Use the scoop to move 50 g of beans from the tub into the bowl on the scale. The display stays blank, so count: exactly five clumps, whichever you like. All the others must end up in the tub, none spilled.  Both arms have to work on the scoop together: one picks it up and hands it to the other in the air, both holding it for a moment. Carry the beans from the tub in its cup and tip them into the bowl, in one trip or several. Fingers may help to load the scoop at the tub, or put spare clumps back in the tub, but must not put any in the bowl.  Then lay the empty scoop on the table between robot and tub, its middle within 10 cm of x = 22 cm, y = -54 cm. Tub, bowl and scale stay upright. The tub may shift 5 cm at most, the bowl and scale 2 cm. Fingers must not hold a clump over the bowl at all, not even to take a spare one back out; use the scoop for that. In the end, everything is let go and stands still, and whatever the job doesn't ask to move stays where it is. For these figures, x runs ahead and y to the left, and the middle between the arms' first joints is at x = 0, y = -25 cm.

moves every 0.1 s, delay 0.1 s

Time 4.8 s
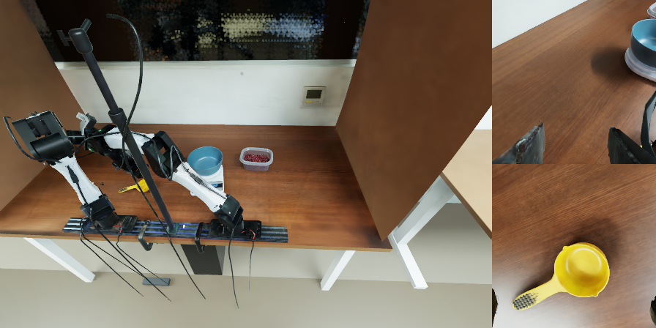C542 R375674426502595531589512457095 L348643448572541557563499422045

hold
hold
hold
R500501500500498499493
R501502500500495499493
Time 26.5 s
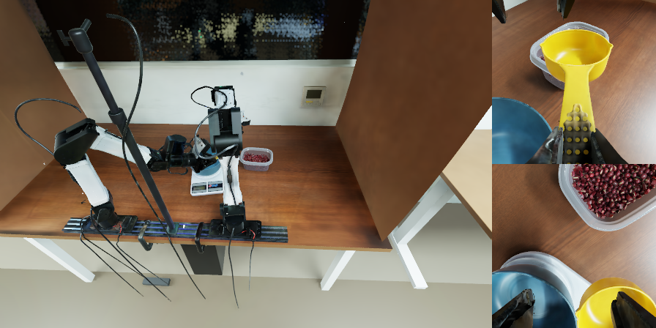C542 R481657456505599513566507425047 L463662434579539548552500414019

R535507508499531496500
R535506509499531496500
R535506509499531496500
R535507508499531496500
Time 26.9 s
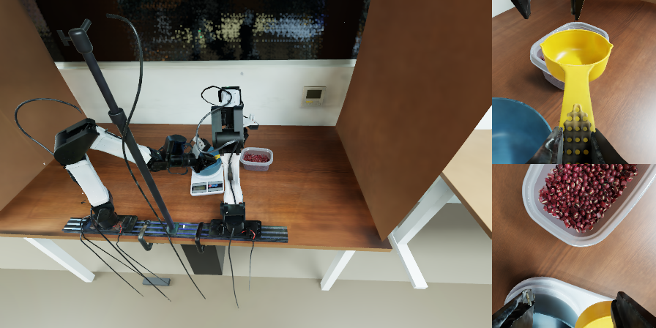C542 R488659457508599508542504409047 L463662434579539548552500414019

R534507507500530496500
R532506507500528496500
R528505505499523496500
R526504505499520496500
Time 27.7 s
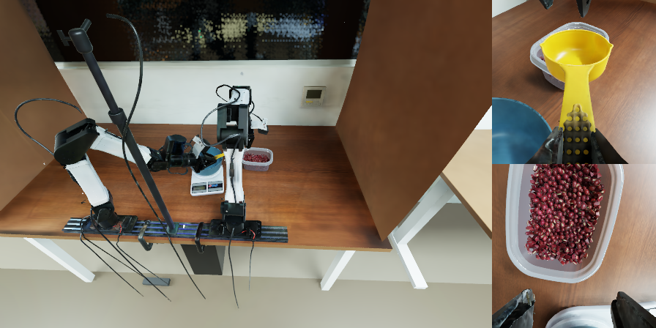C542 R498662460510599502502501400047 L463662434579539548552500414019

R520504504499511496500
R520504503499511496500
R519503503499510496500
R517503502499507496500
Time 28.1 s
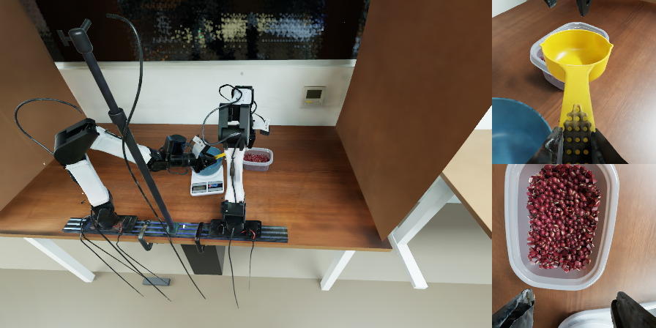C542 R500663460510599500493501400047 L463662434579539548552500414019

R515502503499505496500
R514502502499504496500
R514502502499504496500
R514503502499504496500
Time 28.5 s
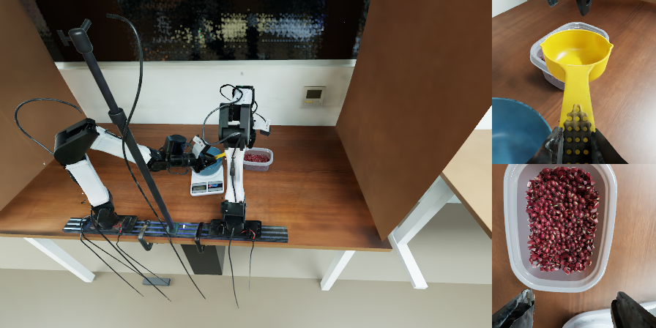C542 R501663460510599500491501400047 L463662434579539548552500414019

R512502501499503496500
R507501501
R503500501
hold
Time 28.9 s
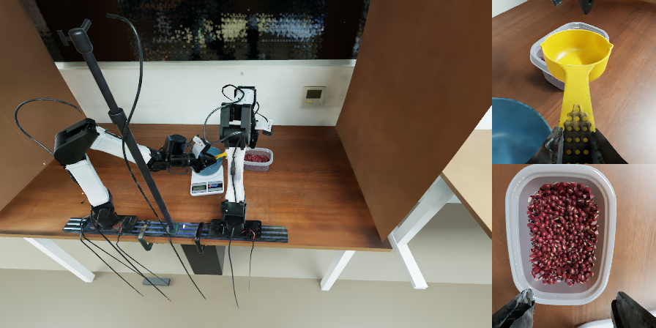C542 R504663461514599499488501401047 L463662434579539548552500414019

hold
hold
hold
R497505501500499504500 L500502500
R494510503501500506500 L500503501
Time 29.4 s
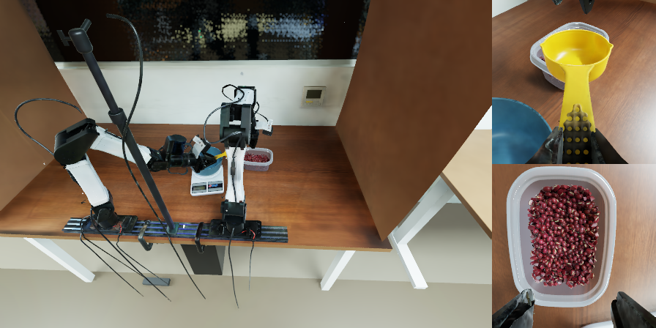C542 R504663461514599499488501401047 L463662434579539548552500414019

R487522506502500513500 L499508502499499502490
R480533508502500520500 L498511503498498504490
R474544504500499525500 L498512504498498504490
R470548503500499528500 L498511505497498504490
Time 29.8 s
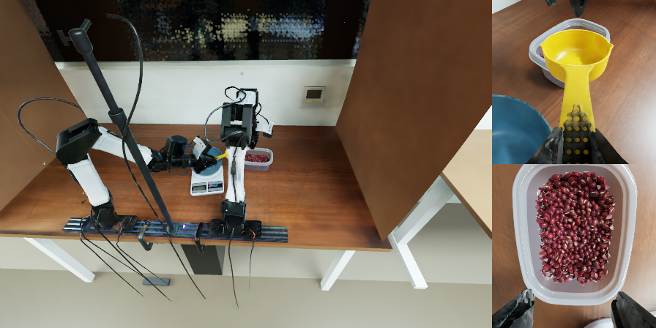C542 R503668464505600503485503401047 L463664434578540547552500414019

R472535500499498523500 L499508505498498503490
R473533499500498522500 L498505505498498503490
R474536501502498521500 L498504504499497502490
R479542498500498517500 L498503504499498502490
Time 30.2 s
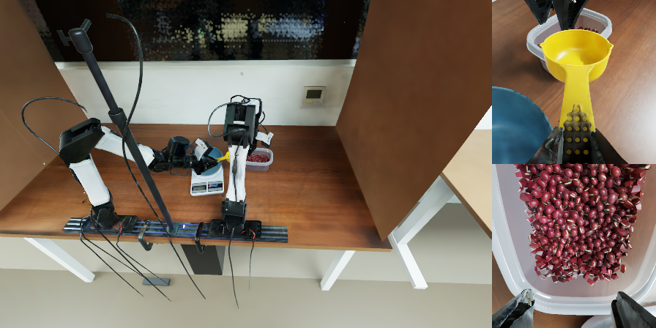C542 R498679467487599504484502401047 L463667434577544547552500415019

R482543493498498514500 L498502504
R486538492498497509500 L498501504
R489532491498498507500 L498501504
R490527491498497504500 L498501503
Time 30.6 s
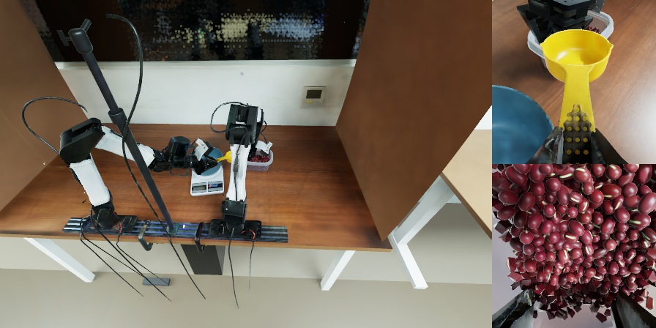C542 R496690467478597505483501401046 L463667435576545547552500415019

R490526490497497502500 L499501502
R493525488495497497500 L499500502
R497524487494498492500
R502524486492498484500
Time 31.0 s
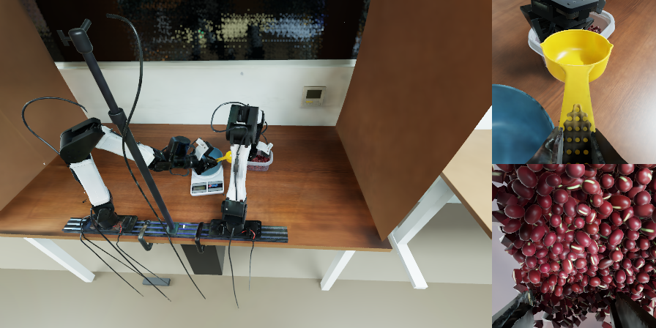C542 R497691468479598507483503401045 L463667435576545547553500415019

R507523485491499479500
R512517486492499477500
R514513488493499477500
R517511487493499478500
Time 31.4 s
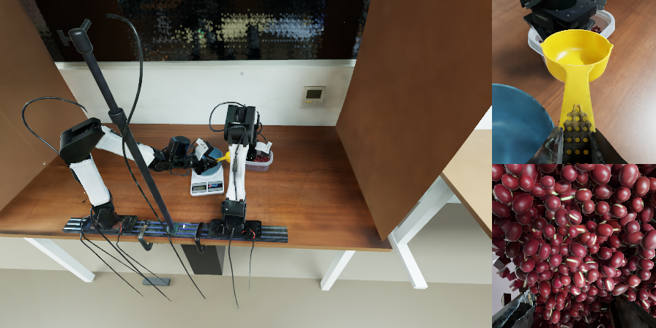C542 R500694467499600503485503401045 L463667435576545547553500415019

R521510486493500478500
R521510486493500481500
R521509486493500482500
R519510487494500485500
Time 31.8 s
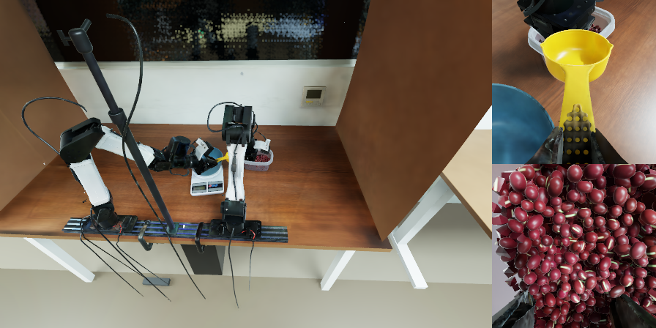C542 R503694467515599501486503401045 L463667435576545547553500415019

R518511487494501487500
R515511487494501489500
R513512487494501491500
R512513487494501492464
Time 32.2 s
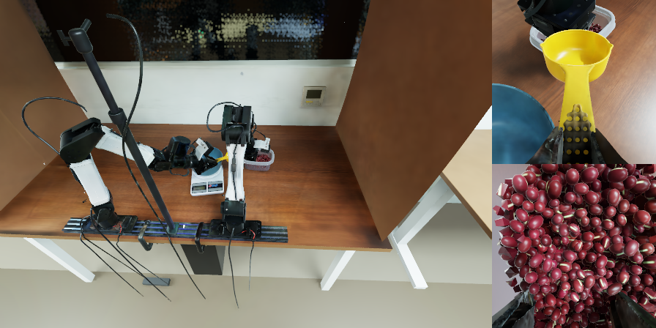C542 R505693467520598501487504401045 L463667435576545547553500415019

R511513487495500492464
R509511488495500494473
R506509488495500495473
R504499490496500497473
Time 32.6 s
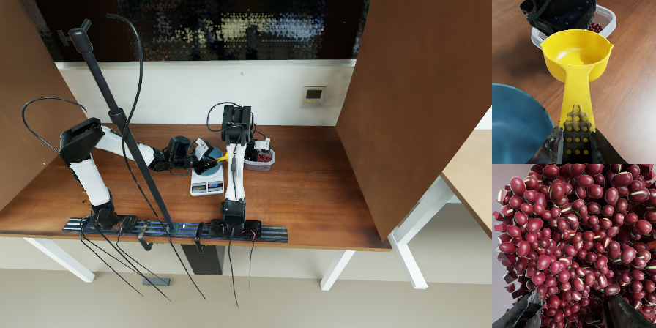C542 R506694466524597500486504401037 L463667435576545547553500415019

R503489491496500497490
R500475494497500499490
R497461497499500502490
R494457507503500504490
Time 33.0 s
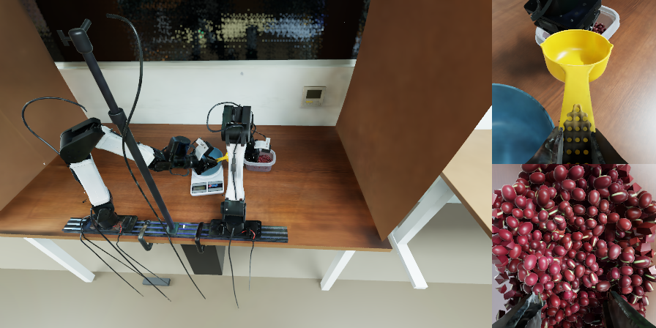C542 R507692463526596493486497401037 L463667435576545547553500415019

R491454511507500507490
R489454513509500508490
R488455512510500509490
R487457513511500510490
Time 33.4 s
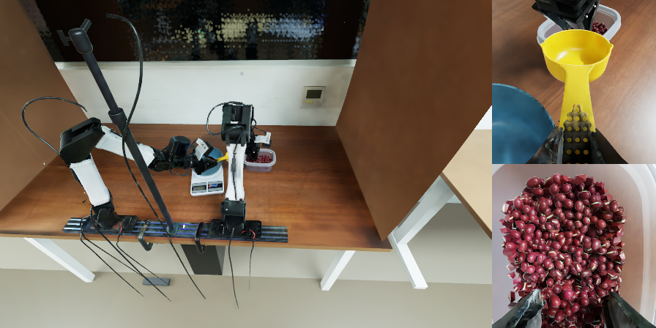C542 R507684462526596489486493401036 L463667435575545547553500415019

R487460512511500510490
R487464511510499509490
R487467510509499509490
R487468509509499508490
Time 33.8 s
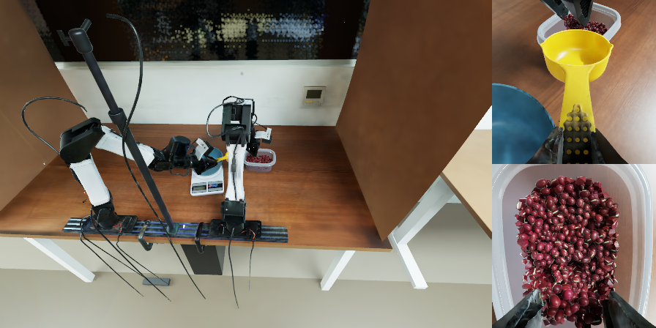C542 R506679463523597490485494401036 L463667435575545547553500415018

R487468509509499508490
R487469508509499508490
R487468509510499509490
R488470509510499508490
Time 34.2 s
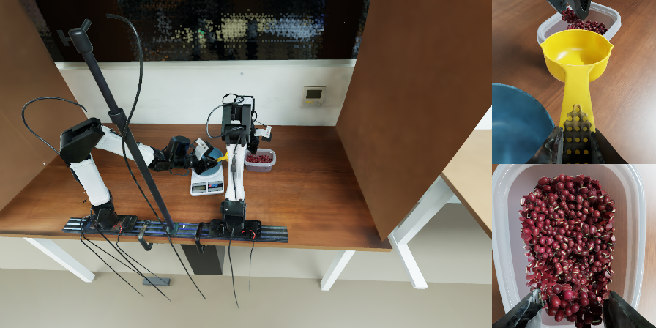C542 R506676463521597490485493401036 L463667435575545547553500415018

R489472508510499508490
R489474507509499507490
R489475507509499507490
R489475507509498506490
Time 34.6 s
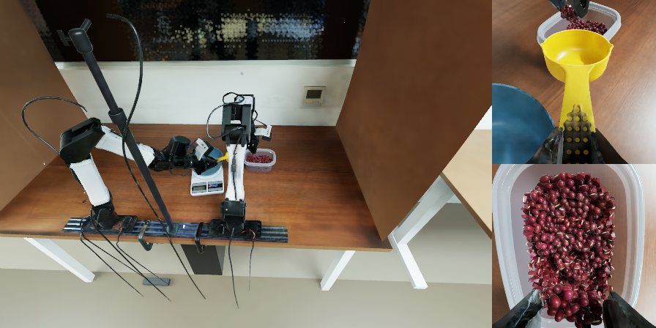C542 R505675463519598491485494401036 L463667435575545547553500415018

R489475508509498506490
R491478507508499505490
R493487504505499504490
R495497501501499503490
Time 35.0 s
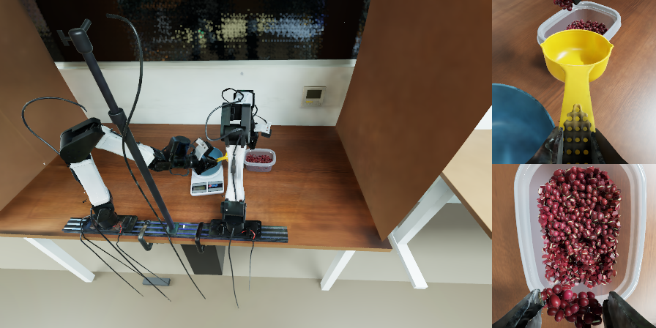C542 R504669465516599498485501401036 L463667435575545547553500415018

R497502499
R499502500
R500502500
R501502500
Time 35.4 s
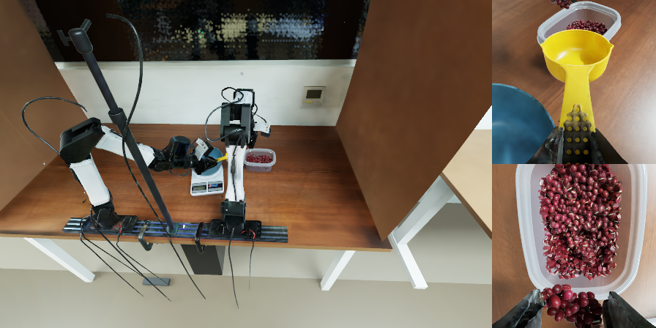C542 R503668465513599499486501401036 L463667435575545547553500415018

R500502500
R500502500
R501502500
R501502500
R501502500
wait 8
R502494497
R504487494499498500490 L501500500
R506477490500497500490 L508500504
R509469489501496499490 L515501509
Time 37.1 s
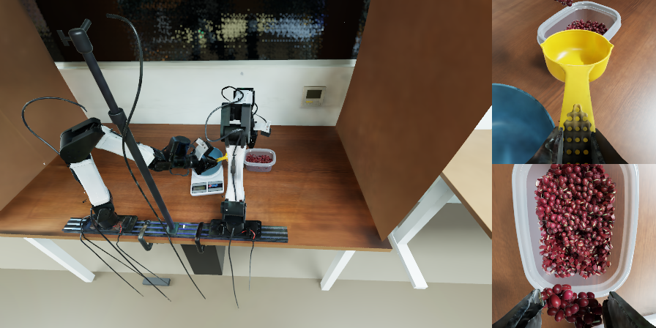C542 R503667464513599497487499401036 L463667435576545547553500415018

R507471491503496499490 L525502515
R505474496505497499490 L531505518
R503479497505498499490 L525505514
R502484498504499499490 L526504515
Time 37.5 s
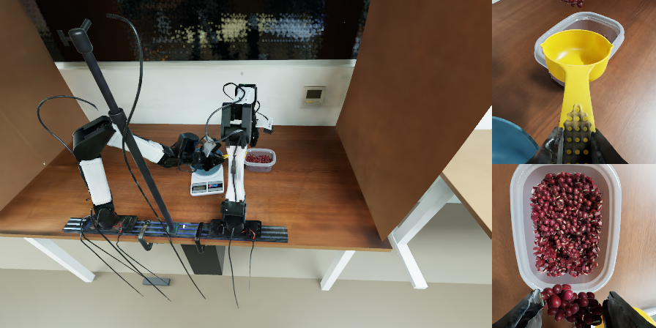C542 R505662462513599496490497401036 L471667441576545547553500415018

R502487498504499499490 L530505517500501500490
R502487498504500499490 L528505516
R502493497504500499490 L525506514
R502499497504500499490 L525506514
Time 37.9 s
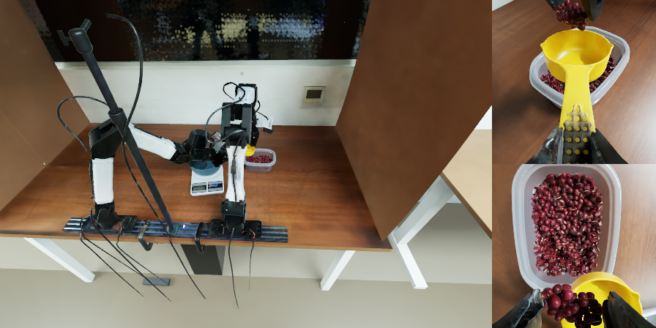C542 R505662462513599496491497400036 L481667447576544548553500415018

R501504495 L520504511
R501508493 L513505507
R501505493 L505506502
R501499493 L503506501
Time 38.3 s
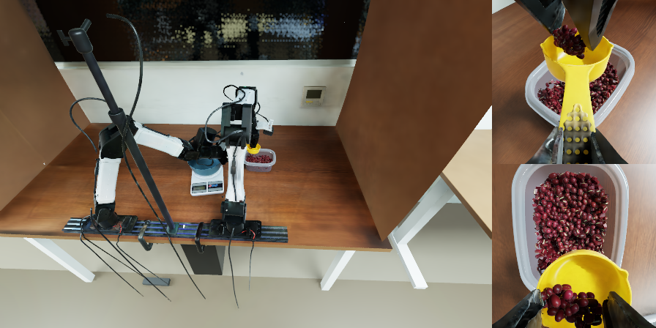C542 R505665462513599497491499400036 L487667450576544548553500415018

R500495495501500500514 L500507499
R500494495502500501511 L500507499
R497492498502500504509 L492507493
R494490501503500508500 L486506485
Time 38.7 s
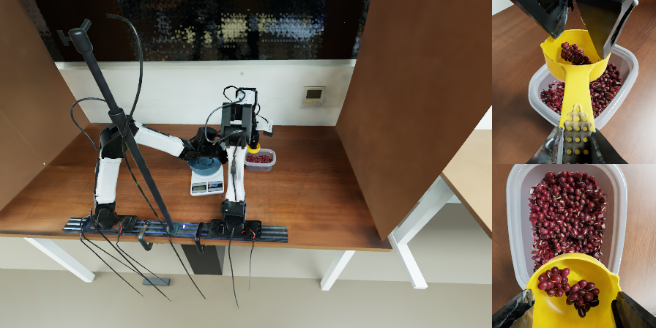C542 R505666461513599497491498400047 L486667451576544549554501416018

R491490505504500511500 L473507476
R489492506504500512500 L465500470
R489496505503500512500 L469489472
R488510504502500513495 L470485472501502497490
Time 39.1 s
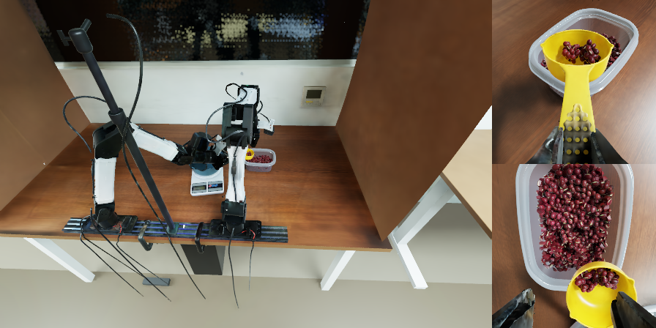C542 R504663463506600500490501400047 L478671446574548548554501416018

R487522504501500514495 L468490469
R488525501500499513500 L472496472
R487537496498499513500 L479497477
R487544495498499514500 L484497481
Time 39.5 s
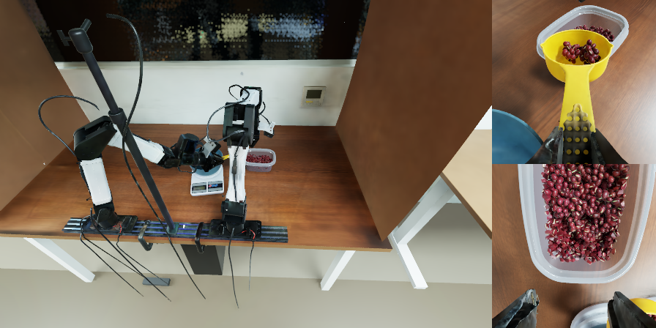C542 R502667465496600503490503401043 L469668440575546548554500416018

R487546493497499514500 L486498483
R487548492497499513500 L491498485
R487548493498499512500 L495498488
R488538491497500510500 L497499489
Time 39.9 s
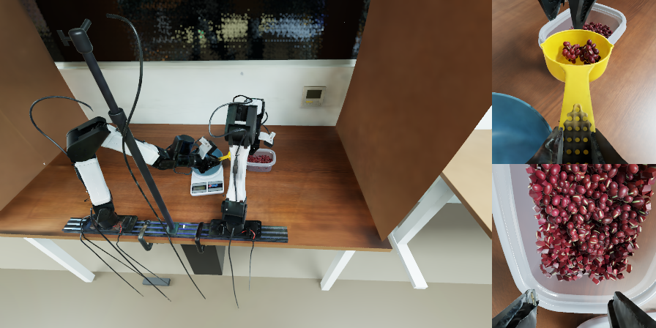C542 R501680466487599504490503401043 L465668438575546548554500416018

R490534490497500508500 L497499489
R492531492498500506500 L497499489
R494528492498500505500 L497499489
R494525490497500504500 L499498491
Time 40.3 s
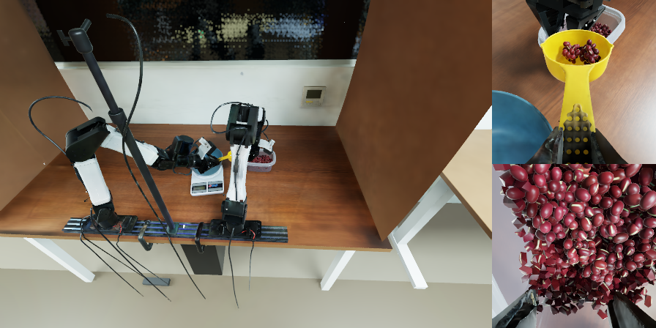C542 R500689466483599504490502401043 L465668437575546548554500416018

R495516491497500503500 L500498494
R495511492497499502500 L500499497
R499510492497499497500
R503510492497499492500
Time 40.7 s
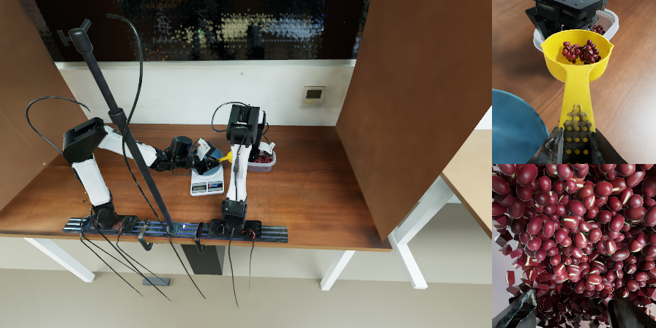C542 R500692465483598503490501401043 L465667435576545547553500415018

R508511491496500486500
R512512489495500480500
R514511489495500478500
R515510488495501477500
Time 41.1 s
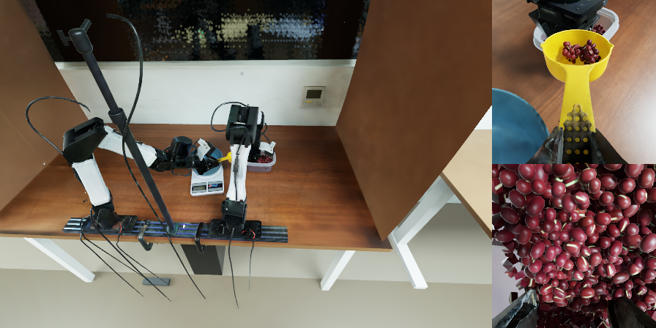C542 R504694465496600502491502400042 L465668435576545547553500415018

R512508489496501481500
R509507490496501486500
R506506491497501490500
R505506491498501493500
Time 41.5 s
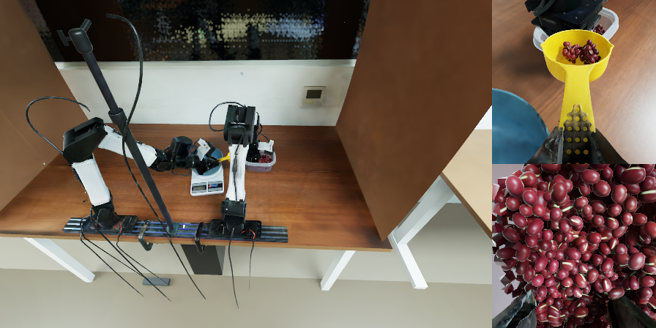C542 R507695464511599500492501400042 L465667435576545547553500415018

R504507491498501494468
R504507491498501495468
R503507490497501496474
R501506490497501497475
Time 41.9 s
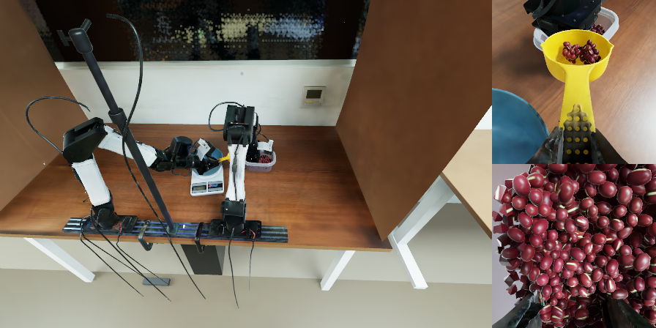C542 R507695465514599501492502400035 L465667435576545547553500415018

R500498491497501498475
R499490492497501498490
R499476494
R499461496
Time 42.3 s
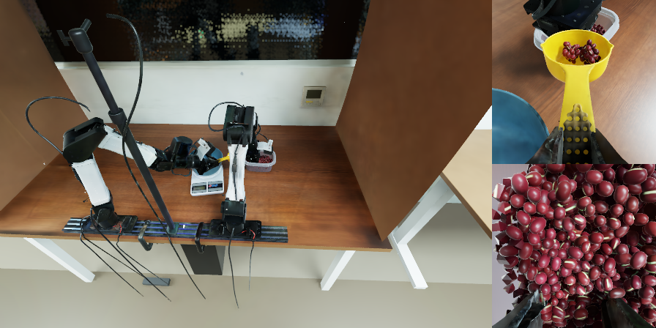C542 R507694463515599498492499400035 L465667435576545547553500415018

R500456505504502499490
R499452508506501500490
R498454508507501501490
R497457508507501501490
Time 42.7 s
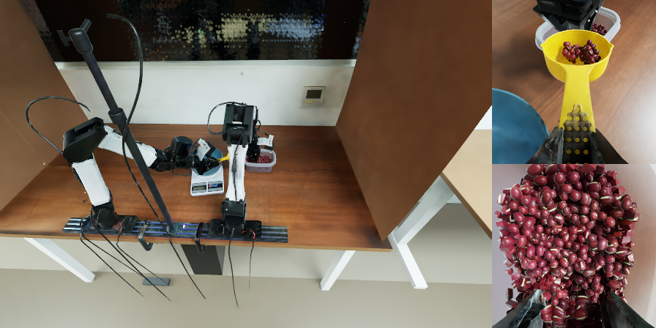C542 R507686461516598493491494401034 L465667435576545547553500415018

R496461507507501501490
R496466507507500502490
R496471506507500502490
R495473505506500502490
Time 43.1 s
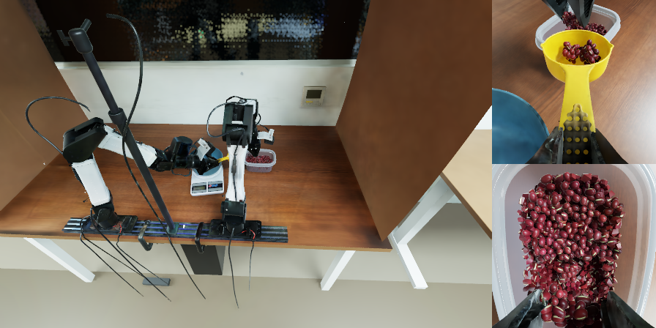C542 R507678462516598494491495401034 L465667435576545547553500415018

R495474504506500502490
R495474505506500502490
R495474505506500503490
R494473505506500503490
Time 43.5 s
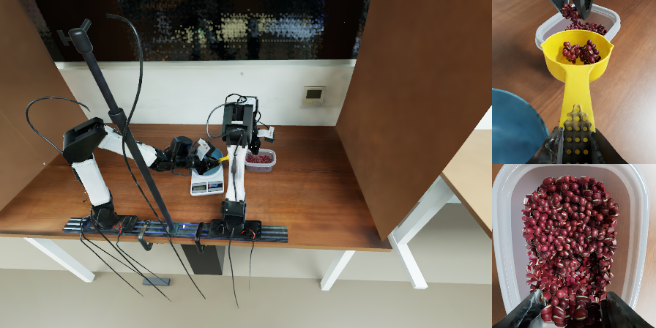C542 R507675462516598494491495401034 L465667435576545547553500415018

R494476505506500503490
R494479504506500503490
R494482504506500503490
R494483504506500503490
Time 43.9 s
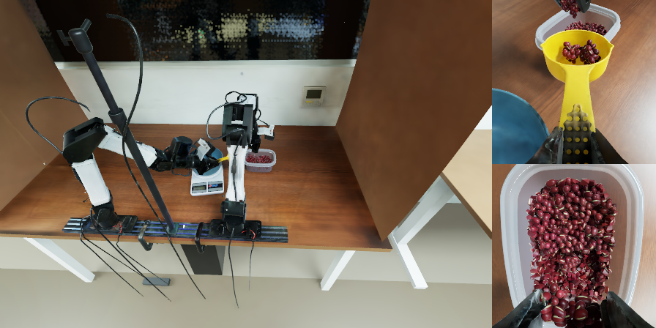C542 R507673462516598494491495401034 L465667435576545547553500415018

R494483504506500503490
R494483504506500503490
R495485503505500502490
R496491502503500502490
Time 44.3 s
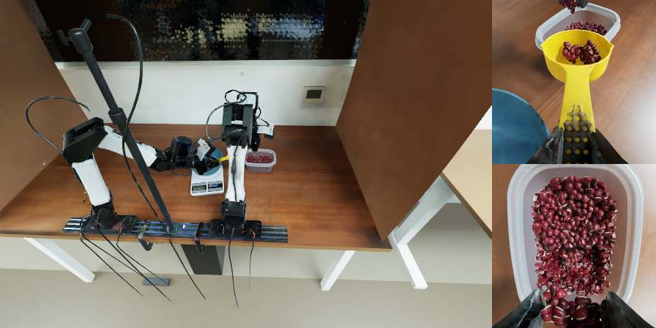C542 R507670463515599497491499400034 L465667435576545547553500415018

R497498501
R498502500
hold
hold
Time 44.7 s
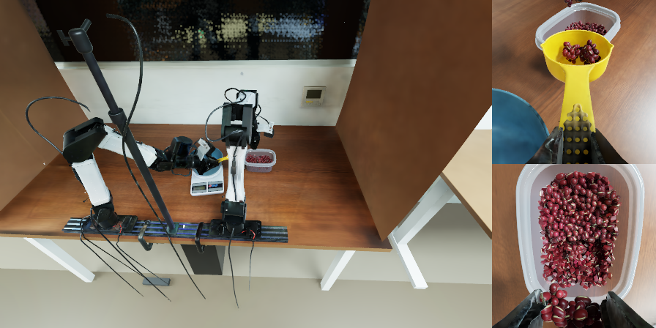C542 R506668463513599499491501400034 L465667435576545547553500415018

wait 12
R499494497
R498487495 L501500501
R497476494 L507501505
R497466496503500499490 L513501509
